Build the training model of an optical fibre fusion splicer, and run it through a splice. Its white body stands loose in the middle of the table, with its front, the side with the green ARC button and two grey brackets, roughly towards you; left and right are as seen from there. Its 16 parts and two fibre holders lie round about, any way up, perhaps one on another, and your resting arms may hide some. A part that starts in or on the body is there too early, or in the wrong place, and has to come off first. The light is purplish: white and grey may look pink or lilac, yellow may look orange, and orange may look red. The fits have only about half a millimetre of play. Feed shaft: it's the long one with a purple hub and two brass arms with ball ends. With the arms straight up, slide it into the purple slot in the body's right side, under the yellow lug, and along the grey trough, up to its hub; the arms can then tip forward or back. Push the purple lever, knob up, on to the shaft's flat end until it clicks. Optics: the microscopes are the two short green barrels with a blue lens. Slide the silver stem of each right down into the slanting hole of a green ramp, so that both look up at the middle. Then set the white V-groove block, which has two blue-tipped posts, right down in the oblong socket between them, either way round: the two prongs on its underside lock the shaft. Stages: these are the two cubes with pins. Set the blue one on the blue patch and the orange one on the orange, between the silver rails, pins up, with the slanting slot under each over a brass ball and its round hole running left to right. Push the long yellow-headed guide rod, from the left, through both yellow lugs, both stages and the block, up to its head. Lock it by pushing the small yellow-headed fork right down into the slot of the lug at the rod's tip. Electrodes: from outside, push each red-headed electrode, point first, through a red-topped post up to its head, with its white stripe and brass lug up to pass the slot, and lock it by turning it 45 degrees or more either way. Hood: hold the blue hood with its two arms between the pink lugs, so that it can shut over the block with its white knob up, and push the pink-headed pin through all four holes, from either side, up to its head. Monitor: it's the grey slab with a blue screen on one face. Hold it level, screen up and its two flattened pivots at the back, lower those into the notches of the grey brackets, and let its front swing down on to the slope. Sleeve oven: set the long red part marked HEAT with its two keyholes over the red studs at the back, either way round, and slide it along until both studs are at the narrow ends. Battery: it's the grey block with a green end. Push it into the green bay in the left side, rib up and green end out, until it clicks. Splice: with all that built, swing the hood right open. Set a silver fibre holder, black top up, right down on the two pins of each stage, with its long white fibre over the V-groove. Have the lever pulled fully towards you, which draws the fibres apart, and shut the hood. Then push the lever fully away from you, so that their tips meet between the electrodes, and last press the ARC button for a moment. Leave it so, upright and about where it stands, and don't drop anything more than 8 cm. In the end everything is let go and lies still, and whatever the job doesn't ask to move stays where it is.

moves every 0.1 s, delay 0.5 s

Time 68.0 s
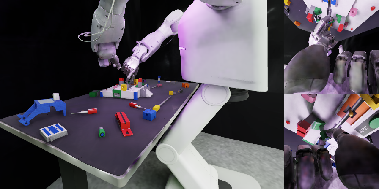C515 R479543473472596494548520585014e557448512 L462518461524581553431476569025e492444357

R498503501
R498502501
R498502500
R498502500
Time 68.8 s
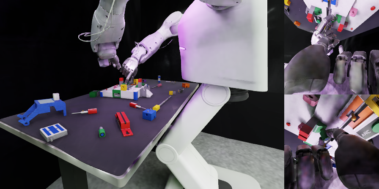C515 R477545474472596493547520586014e556451511 L462518461524581553431476569025e492444357

R498502500
R499502500
hold
hold
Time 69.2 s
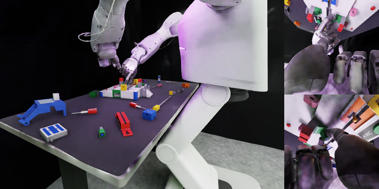C515 R476546474472596493547521586014e556452510 L462518461524581553431476569025e492444357

hold
hold
R499500500500500500515
R499500500500500500515
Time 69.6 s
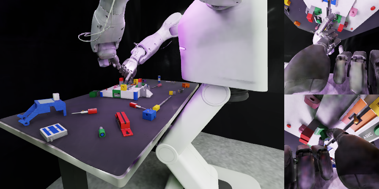C515 R476546474472596492547521586014e555453510 L462518461524581553431476569025e492444357

R499501500500501500511
hold
hold
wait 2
R502494501
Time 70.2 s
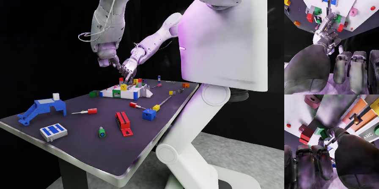C515 R476546474472596493547521586025e555453510 L462518461524581553431476569025e492444357

R503489502
R501487503
R502486503
R502486503
R501489503
R501495501
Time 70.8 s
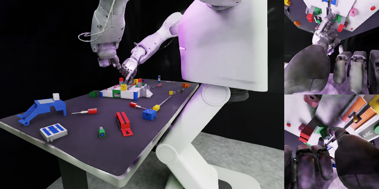C515 R476544474472596493547521586025e556451511 L462518461524581553431476569025e492444357

hold
hold
hold
hold
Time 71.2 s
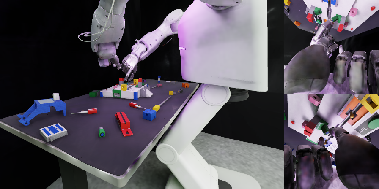C515 R477539475472596493547521586025e557447513 L462518461524581553431476569025e492444357

Le500500500
L500500501500499499500e500503499
L500501503500499498500e500508498
L500502503501498496500e500512497
L499502503501497495500e501516495
L497503502501496494500e502519494
L495503501501495493500e503520493
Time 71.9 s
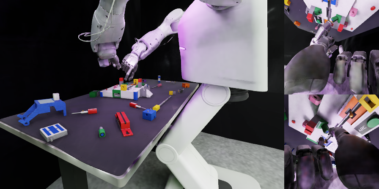C515 R477538475472596493548521586025e557446513 L462518461525581553431476568025e492445357

L493504498501494493500e504522491
L489505493501493492500e506523489
L486506488500492492500e508523488
L483507483500491492500e509523486
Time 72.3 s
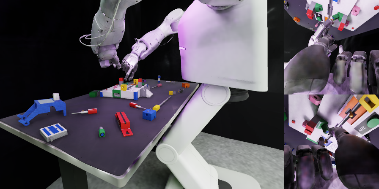C515 R477538475472596493548521586025e557446513 L462518463528578555427480565025e493451355

L480509477499491492500e511522485
L478510472498490492500e512521484
L477511466498489492500e513519483
L476513460497489492500e514517482
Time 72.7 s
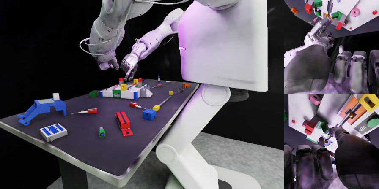C515 R477538475472596493548521586025e557446513 L458520460531574559419488558025e495460351

L476513456496488492500e515515483
L477513452495488492500e515512482
L479513449495489493500e515510483
L481512447495489494500e515508483
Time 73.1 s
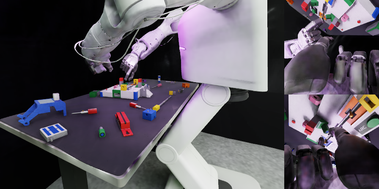C515 R477538475472596493548521586025e557446513 L449523449531571563411499545025e500469344

L484511448494490494500e514505484
L486509450494491495500e513503486
L489507453495492495500e511502487
L491507457495493496500e510501489
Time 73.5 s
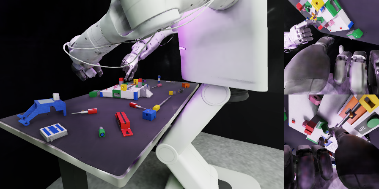C515 R477538475472596493548521586025e557446513 L439527430529571564405512530025e506474337

L493505463495494497500e509500491
L496503471496495497500e507500492
L497502478497496498500e505499494
L498501486498498499500e503499497
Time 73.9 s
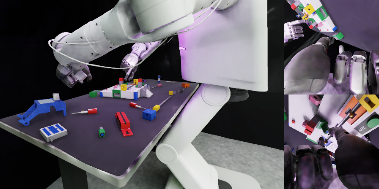C515 R477538475472596493548521586025e557446513 L434531409526574562403521515025e511476331

L499500494e501500499
hold
hold
hold
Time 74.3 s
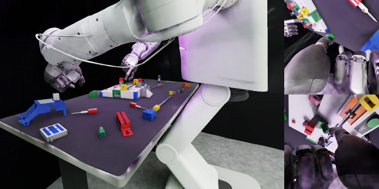C515 R477538475472596493548521586025e557446513 L432532396524576560404525507025e514476328

hold
L501501501e501502500
L504503505501501500500e502505501
L508506510503502501500e505510502
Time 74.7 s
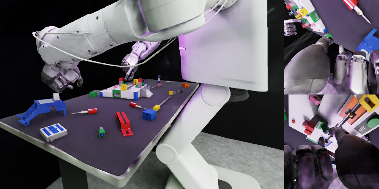C515 R477538475472596493548521586025e557446513 L431532395524576560404526506025e515477328

L512507514504503502500e508515502
L516509515505504502500e512518502
L518511513505504503500e516521502
L520512509505502503500e521524502
L521513502506501503500e526525500
L521514494505499504500e530524499
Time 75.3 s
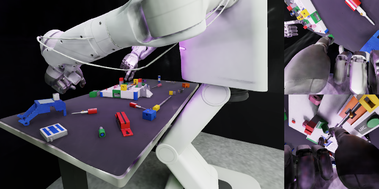C515 R477538475472596493548521586025e557446513 L434534399525575561403524510025e518480328

L520515485503497504500e535522498
L520516474502496504500e539520497
L521518464500494505500e543516496
L521517455497493505500e545511495
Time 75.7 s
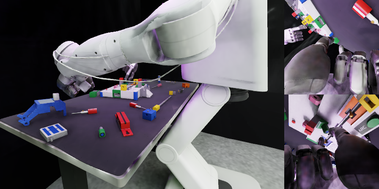C515 R477538475472596493548521586025e557446513 L442539402524571566403518516025e526490329

L523517448495492504500e545506494
L524515443493491503500e544502494
L524513440491492502500e542499495
L524510443491493502500e538496496
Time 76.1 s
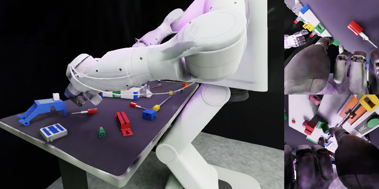C515 R477538475472596493548521586025e557446513 L450545392514571569401510510025e542497328

L524507448491493502500e534494496
L521504456492495501500e527493497
L516502467494497500500e519494498
L509501481496498500500e511497499
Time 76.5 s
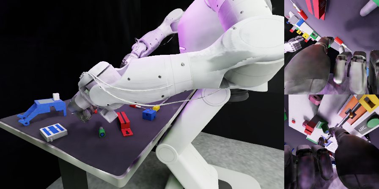C515 R477538475472596493548521586025e557446513 L460551368502578562400505497025e560499326

L503500493e505499500
hold
hold
hold
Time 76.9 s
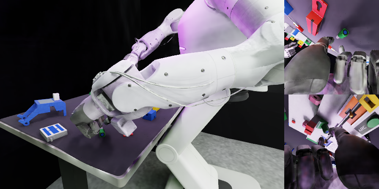C515 R477538475472596493548521586025e557446513 L469553349496585553401502490025e571497324

hold
L500503501
L500506502500499500500
L499506503
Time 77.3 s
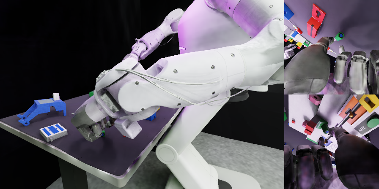C515 R477538475472596493548521586025e557446513 L469553347496586551401502489025e573497324

L498505502e497489489
L498504502500499501500e497487487
L499504501
L500503501
L500503500
L499504500
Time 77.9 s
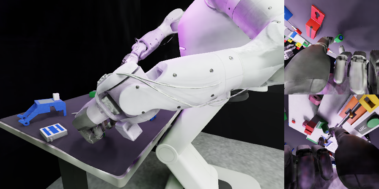C515 R477538475472596493548521586025e557446513 L469555349495585552401502488025e573497324

L499504501
L500503501e498496496
L500503501e498495495
L499503500
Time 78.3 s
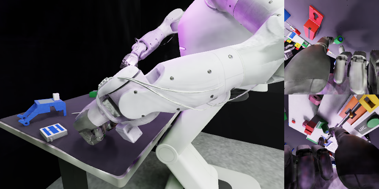C515 R477538475472596493548521586025e557446513 L469557349495586551401501487025e572494322

L499503500
L499502501
L500502501
L500503500
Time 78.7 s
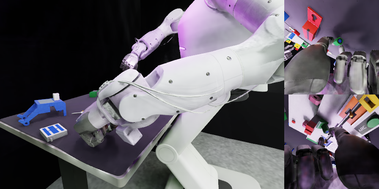C515 R477538475472596493548521586025e557446513 L469558349495586551401501487025e571494321

L500504500
L499502501
Le498496496
Le499495496
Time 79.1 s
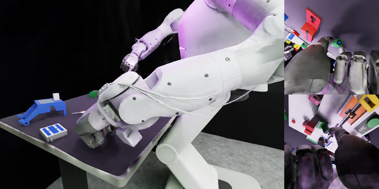C515 R477538475472596493548521586025e557446513 L469559350495586551401501487025e570494321

hold
hold
hold
L500500499500499500480
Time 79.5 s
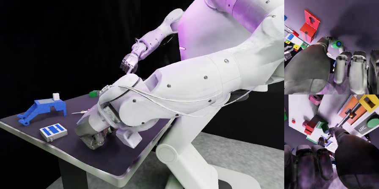C515 R477538475472596493548521586025e557446513 L469560350494586551401501487025e570494321

L500500499500499500480
L500500500500500500494
L500500500500500500494
L500500500500500500494
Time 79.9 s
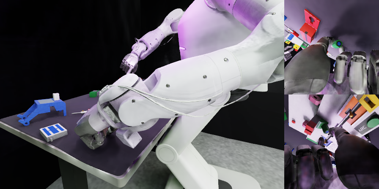C515 R477538475472596493548521586025e557446513 L469560350494586551401501487025e570493320

L500494500
L500488500
L500492500
L500492500
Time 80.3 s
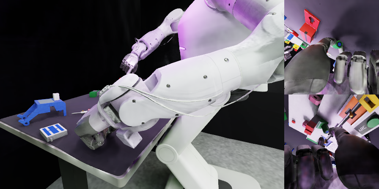C515 R477538475472596493548521586025e557446513 L469560350494586551401501487015e570493320

L500488500
L500486500
L500487500
L500493500
hold
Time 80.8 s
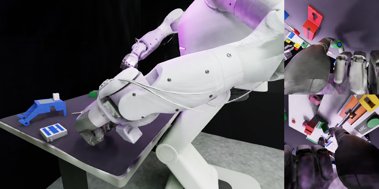C515 R477538475472596493548521586025e557446513 L469556350494586551401501487015e571492320

hold
hold
R507501504494506500500e508501509
R523500512480520498500e526502529
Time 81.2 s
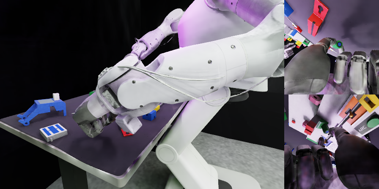C515 R477538475472596493548521586025e558446513 L469551350494586551401501487015e572491319

R534497520470530497500e541502540
R527495520477526498500e536502531
R512497511491512499500e517500514
R502499503
hold
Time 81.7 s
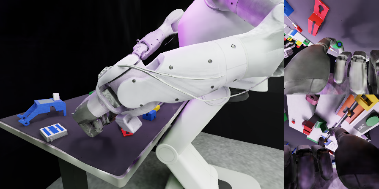C515 R482538476471594483559531575025e562446518 L469551350494586551401501487015e572491319

hold
hold
R501500497496503500500e503504502
R505498491487511499500e513511509
